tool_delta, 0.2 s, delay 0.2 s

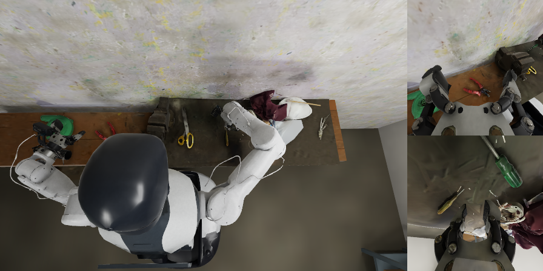R 175 1177 379, 11 99 10, 61 -14 78, 38. L -630 889 271, 36 26 90, 93 -1 -37, 120. Camera 1242, 0 97 24, 100 0 0

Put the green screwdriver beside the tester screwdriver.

R516534503494499466501
